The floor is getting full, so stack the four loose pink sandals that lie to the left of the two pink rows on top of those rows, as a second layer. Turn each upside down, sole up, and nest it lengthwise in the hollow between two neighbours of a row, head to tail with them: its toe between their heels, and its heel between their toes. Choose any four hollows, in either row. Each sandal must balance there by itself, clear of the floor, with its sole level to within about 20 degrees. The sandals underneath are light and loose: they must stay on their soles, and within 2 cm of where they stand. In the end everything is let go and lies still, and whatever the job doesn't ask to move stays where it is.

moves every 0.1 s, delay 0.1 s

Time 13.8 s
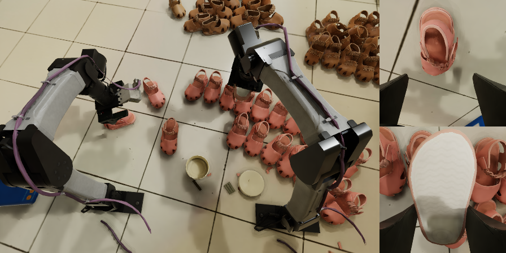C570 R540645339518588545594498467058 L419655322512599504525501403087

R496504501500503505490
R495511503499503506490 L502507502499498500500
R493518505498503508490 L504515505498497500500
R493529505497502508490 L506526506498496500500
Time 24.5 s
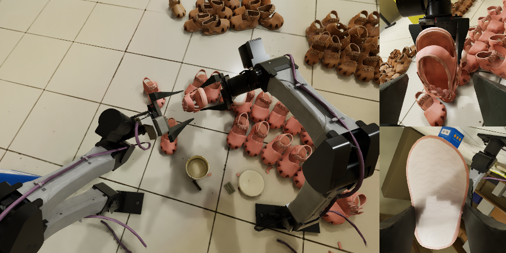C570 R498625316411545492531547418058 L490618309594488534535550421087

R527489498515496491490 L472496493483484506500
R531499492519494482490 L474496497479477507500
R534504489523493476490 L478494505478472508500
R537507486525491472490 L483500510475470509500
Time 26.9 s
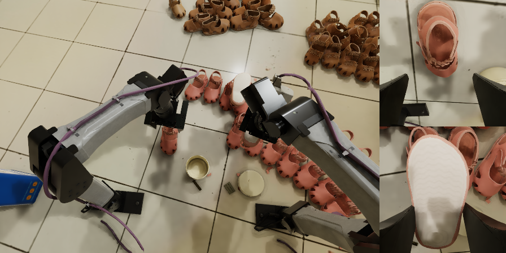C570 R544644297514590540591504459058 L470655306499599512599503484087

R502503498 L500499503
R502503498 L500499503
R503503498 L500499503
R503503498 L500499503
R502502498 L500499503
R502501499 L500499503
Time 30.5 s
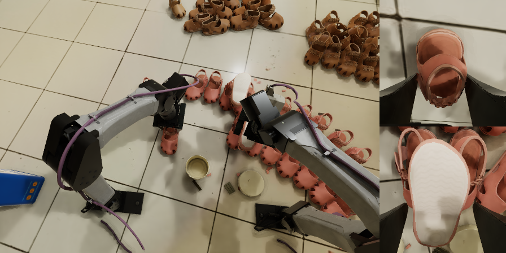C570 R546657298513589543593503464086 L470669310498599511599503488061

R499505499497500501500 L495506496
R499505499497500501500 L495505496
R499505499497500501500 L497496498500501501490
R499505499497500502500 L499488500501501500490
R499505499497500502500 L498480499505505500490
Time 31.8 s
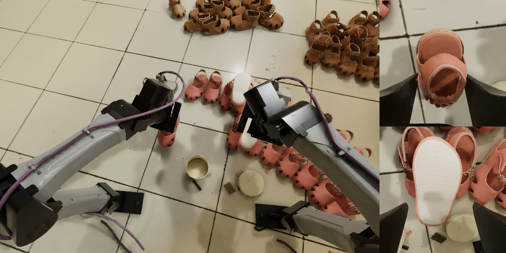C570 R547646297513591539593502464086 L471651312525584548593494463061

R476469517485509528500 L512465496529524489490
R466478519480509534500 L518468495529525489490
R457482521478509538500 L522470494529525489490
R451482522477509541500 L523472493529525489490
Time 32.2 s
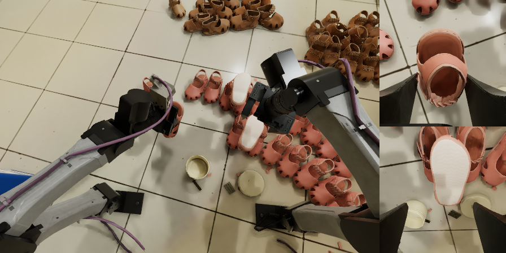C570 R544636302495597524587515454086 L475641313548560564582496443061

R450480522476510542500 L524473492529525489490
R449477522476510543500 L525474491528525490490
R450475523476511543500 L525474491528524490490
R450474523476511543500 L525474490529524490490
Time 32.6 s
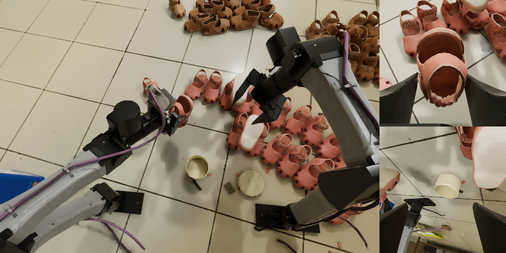C570 R534633308466594504576530442086 L482634314567533567569504428061

R452472523475511543500 L524476490529524490490
R454471522475511542500 L524483490526524492490
R457470523475511541500 L523486489525524493490
R466472519479509534500 L519490488519520495490
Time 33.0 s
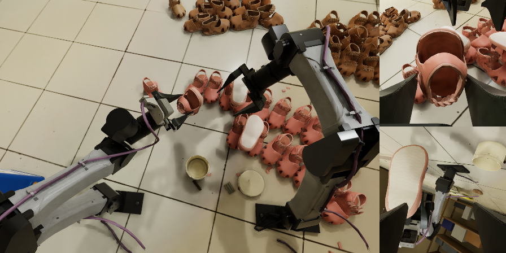C570 R519628315431571488554539425086 L490622314584495554553523419061

R474474516482507528500 L514494488514516497490
R484479512489505519500 L508498489508510500490
R490483509493504513500 L504499492505506501490
R494488507496503509500 L501498494504504501490
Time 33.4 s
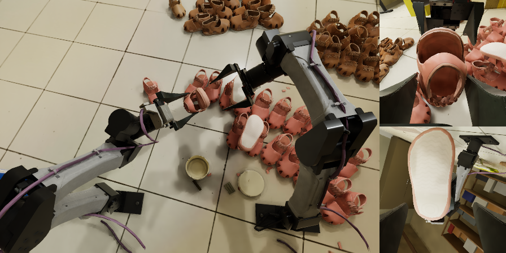C570 R513624318417554483541537417086 L495620313590485541544531416061

R495491506496502507500 L501497496503502500490
R496493505496502506500 L500497497503502500490
R497494505496502505500 L500496497503501500490
R497495505497502505500 L500496497503501500490
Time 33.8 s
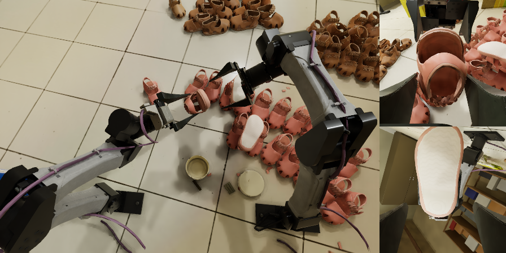C570 R512622319415550484539538416086 L495620312591485539541532415061

R497495505497501505500 L500496497503501500490
R497495504496501505500 L500496497503501500490
R497495504496501505500 L500496497503501500490
R497495504496501505500 L500496497503501500490
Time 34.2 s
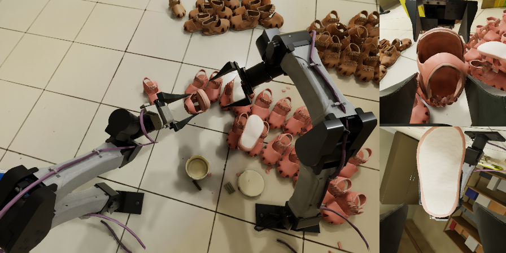C570 R512622319415550484538539416086 L495620312591485538541532415061

R498495504497501504500 L500496497503501500490
R498495504497501504500 L500496497
R498495504497501504500 L500496498
R497495504497501504500 L499496498
R497495504497501504500 L499496498
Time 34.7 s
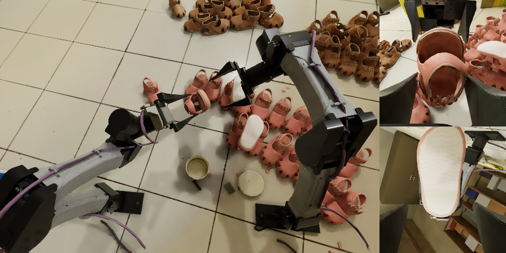C570 R512622319415550484538539416086 L495620312591485538540533415061

R498497504497501504500 L499496498
R498498504497501504500 L499496499
R498498504497501503500 L499496499
R498499504497501503500 L499496499
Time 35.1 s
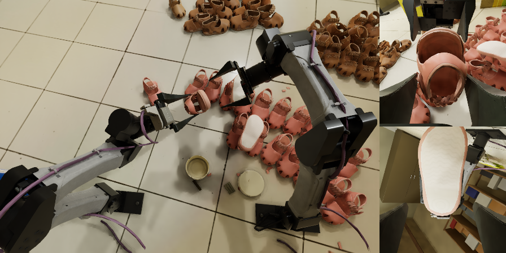C570 R512621319414549484538539416086 L495620312592485537540533415061

R498499504497501503500 L499496499
R498499504497501503500 L499496499
R498499504497501503500 L499496499
R498499504497501503500 L499496499
R498499504498501502500 L499497499
R499498502 L499498499
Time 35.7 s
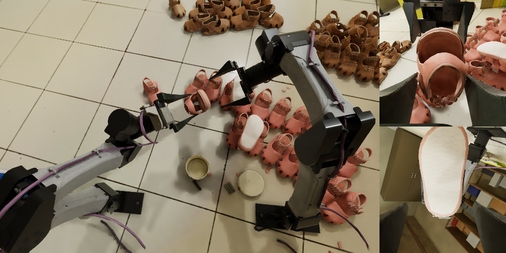C570 R511622320414548484537538415086 L495620311592485537540534415061

R500497501
R500498501
R500498501
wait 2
R495500495 L500500501
R490501490500499499500 L500499501500499499490
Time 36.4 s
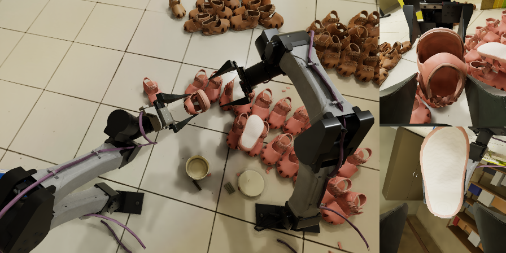C570 R511621320413547484536538415086 L495619311591484537540534415061

R484502484
R477498478
R475494477501499498500
R476492478
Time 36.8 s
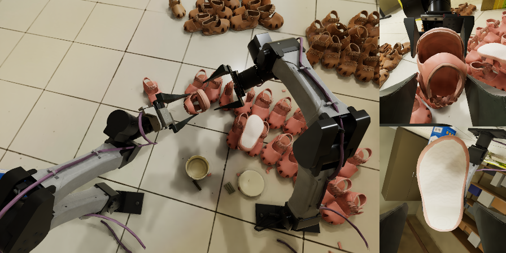C570 R506625319413547483537538415086 L495619311591484537541535415061

R484493483500502497500
R489496486499502496500
R496497489499502496460
R499497491500501497460
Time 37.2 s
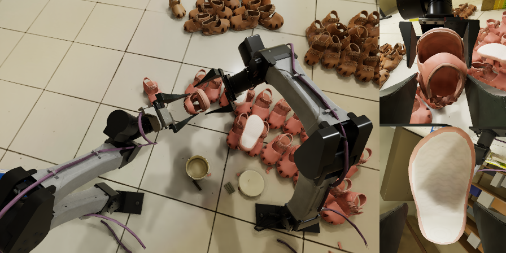C570 R500624315413547483537538415078 L495619311591483537541535415061

R501496492501501498460
R501495492502501498460 L501502499
R501495492501501498460
R501495492501500498460
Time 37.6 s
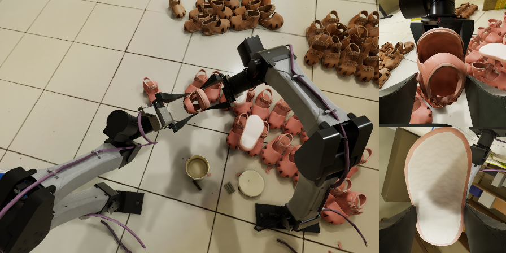C570 R500625315413547484536537414058 L494619312591483538542534416061

R501495492 L501501500500501500527
R501494492 L501501500500501500527
R501494493 L501501500500501500523
R501494493 L501504500
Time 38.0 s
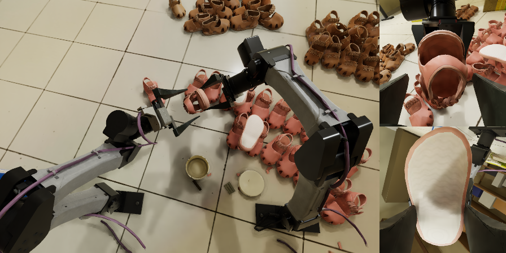C570 R500625315414547483536536414057 L494618312591482538542535416086

R500494493 L501504500
R500494493 L501504500
R500494493 L501505500
R503492495504500499490 L495505496
R506490496505499499490 L488505492498501500500
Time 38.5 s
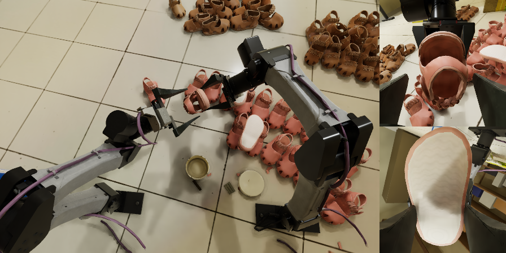C570 R500625315414548483536536414057 L494618311591482538542535416086

R513492500505499498490 L475508488495499500500
R518494504507500496490 L465509487493497500500
R530498507511499491490 L463513498485489500500
R540504505512498486490 L465516510478482501500
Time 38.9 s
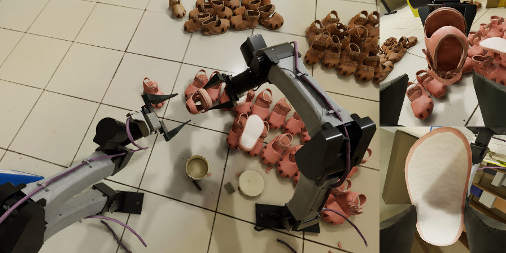C570 R503623314415550483537534414057 L486621309589485543546531417086

R550506503518496480490 L471511524474476500500
R557508502522494475490 L474503534474471498500
R562511501523493471490 L476500542473468498500
R565511501523492469490 L475500544472466498500
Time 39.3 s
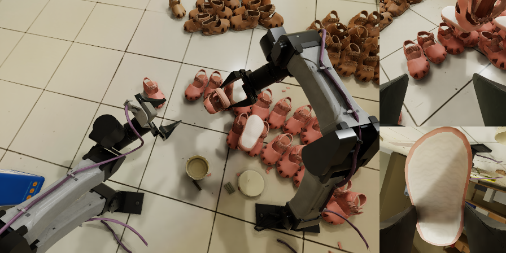C570 R518624315426566488544534417057 L477630314577508563563508423086

R567512498522492468490 L473503544472464499500
R568510496521492467490 L473507544471464499500
R569506495521493466490 L472508543471463499500
R570505494520493466490 L472506543472463499500
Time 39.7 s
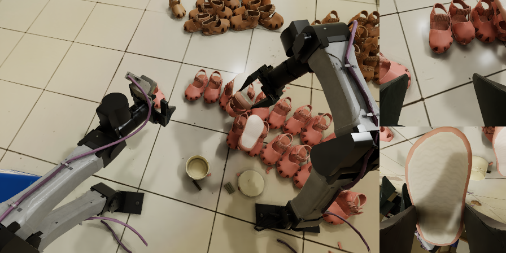C570 R536630317448585498557533425057 L469636325550537578586490449086

R571507494518494465490 L472506542472463499500
R573509495517494465490 L472507542473463499500
R573509494516495464490 L473508542473463499500
R574508492515495464490 L475509541474464499500
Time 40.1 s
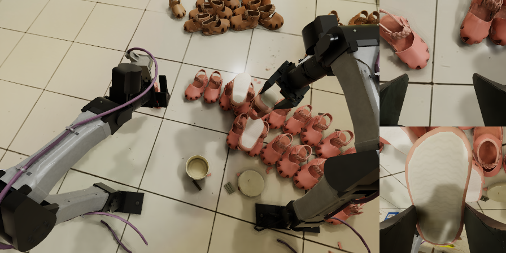C570 R555632318475596513569528433057 L460642335520568571598484488086

R573506491515496464490 L476509541474464499500
R574505491514496464490 L477511540474464499500
R566512490512497466490 L480516539476465499500
R558519489509497469490 L482522537477466500500
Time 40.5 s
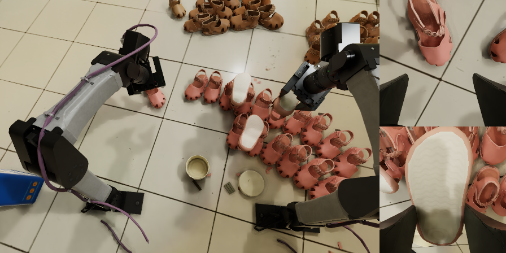C570 R572636319499596529576520438057 L453647344497588547597491523086

R540522486504498477490 L487523528483473500500
R528521486500499484490 L492522522489478500500
R518510488500499489490 L496512513495486499500
R514501491500500491490 L498504509499491499500
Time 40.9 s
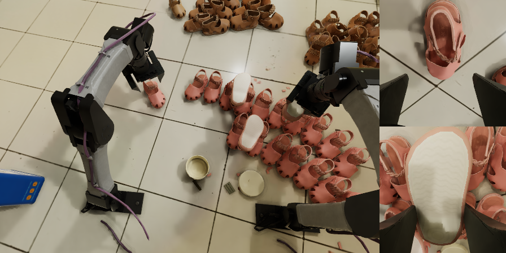C570 R583644319517591538580509441057 L448655352485596522587502550087

R512495492501500493490 L497501504499495500500
R511493493502500493490 L497502502499496500500
R510493493502500494490 L497503502499497501500
R510493493502501494490 L496505501498498501500
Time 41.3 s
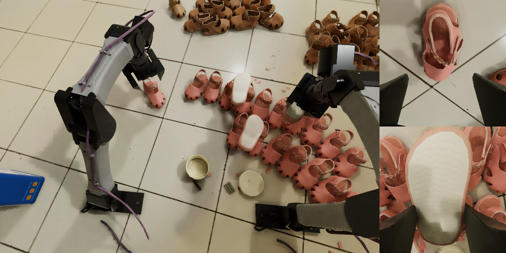C570 R584646318519591537581507442057 L448654354485597521584501555087

R510494493502501494490 L496505501498498501500
R510495493502501494490 L496505501
R510495493502501494490 L496505501498498501500
R510494493501501494490 L496505500498498501500
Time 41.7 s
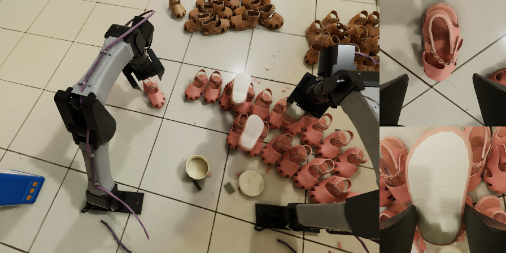C570 R584646318519591537581507442057 L448654354485597521584501555087

R510494493501501494490 L496505500498498501500
R510494493501501494490 L496505500498498501500
R509494493501501495490 L496505500498498501500
R509494493502501495490 L496505500498498501500
R509494493502501495490 L496505501
R509494493501501495490 L497503502
R509494493501501495490 L498501502
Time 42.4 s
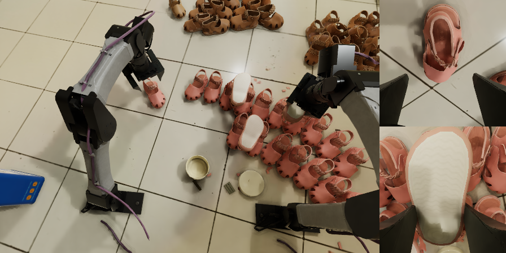C570 R584646318519591537581506442057 L447656354484597520583502556087

R509494493501501495490 L500498501
R509494493501501495490 L500498501
R509494493501501495490
R508495493501500495490
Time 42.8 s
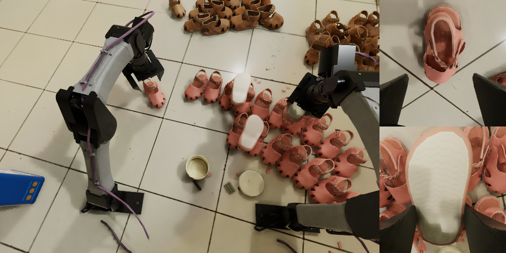C570 R585646318520591537581506442057 L447656354484597519583502556087

R508505496500500495490 L499502507501502500500
R507515499499500496490 L499506513501505500500
R507526500498501497490 L496521511498506500500
R506532500498502498490 L494535507496507500500
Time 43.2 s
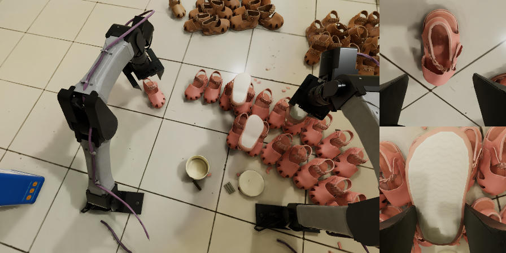C570 R587646317524589539581504442057 L447656356484597520583502556087

R504531499497502499490 L495538505497506500500
R503527498497501500490 L496539500495506500500
R502522499497501500490 L498531498495505500500
R501519498497501500490 L499525497496504499500
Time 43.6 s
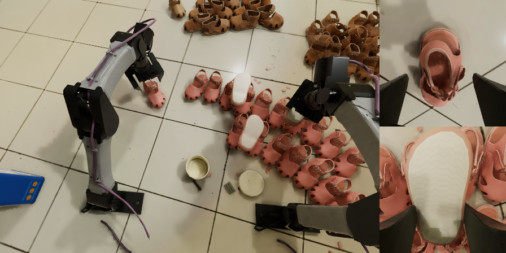C570 R588653317525588539580504441057 L445666360484597520585503553087

R500515499497500500490 L500516496497503499460
R500513499497500500490 L501511495497503499460
R500511500 L502509496498503499460
R500511500 L501509495498503499460
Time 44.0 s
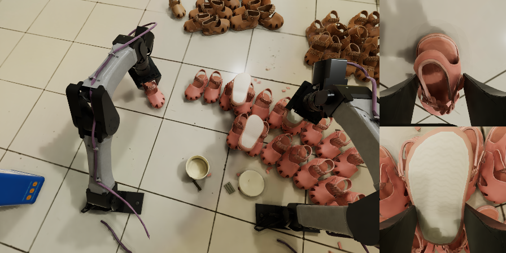C570 R588654317525588539580503441057 L445669360484597520585504552058

R500511500 L501509495497503499460
R500511500497500500490 L501507495497503499460
R500511500497500500490 L501507495498503499490
R500510499497500500531 L501507495498503499490
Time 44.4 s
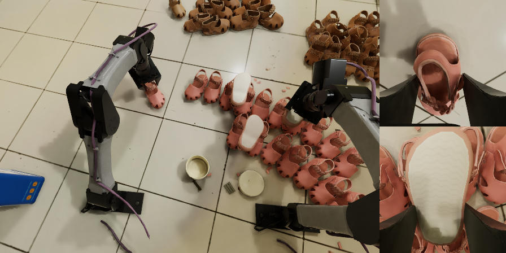C570 R588655317525589539580503441057 L445670360484597520585503552057

R500508499498500500531 L501507495497503499490
R500508500498500500526 L501506495497503499490
R500507499 L501506495498503499490
R500506500 L501506495498503499490
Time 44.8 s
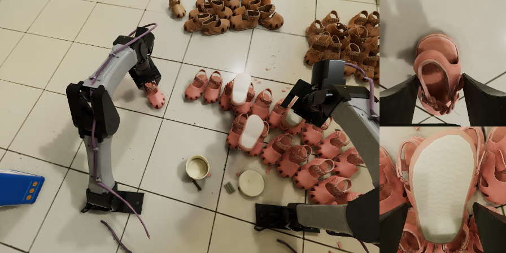C570 R588656317525589538580503440086 L445670360484597520585503552057

R500505499 L501506495497503499490
R500505499 L501506495497503499490
R500505499 L501506495498503499490
R500505499 L501506495498503499490
R500505500 L502496497498503499490
R500505500 L502485498499503499490
R500492502500500500500 L502467499504506498490
R500479504502500500500 L503454501509509497490
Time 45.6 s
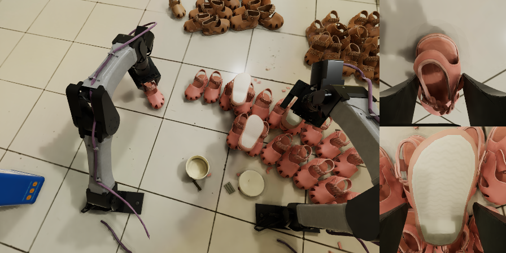C570 R588657317525589537580502440086 L444668359484597519585504552057

R500461505 L504440499518518495490
R501443510506500499500 L505425498527525493490
R492442513505501505500 L515425488532531493490
R484448511502502511500 L523437476532535494490
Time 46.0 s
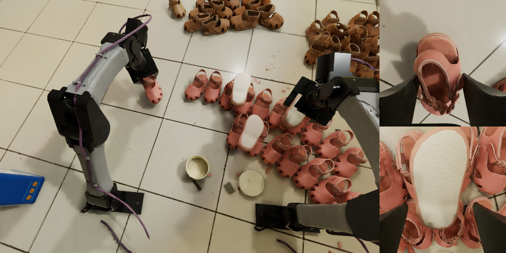C570 R588648315525591534580500440086 L445654362492591540592491539057

R465459511498502521500 L532457462529537496490
R448471511494503528500 L540471453528539497490
R436478510491505534500 L545476449528539498490
R429478509490506538500 L544475449530539498490
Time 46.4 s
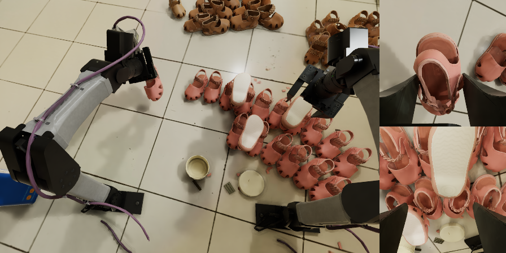C570 R581637315511597524578507438086 L453640354514570570597477503056

R425477509490507540500 L543473451531538497490
R423476508489507541500 L543473450532538497490
R422475507488507542500 L544475449532538498490
R422474505487507542500 L545477447532538498490
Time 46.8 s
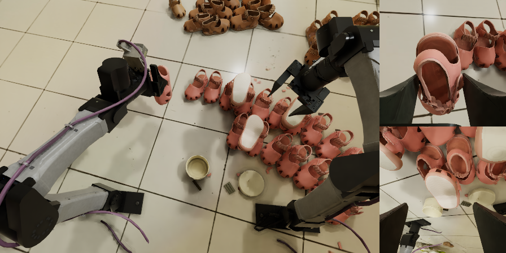C570 R562633315478597508569522431086 L465632342543539581590479462056

R422472504486508543500 L545477446532538499490
R422469503486508543500 L544478445533538499490
R423467502484508543500 L544479444533538499490
R424468500482507543500 L543481443533538499490
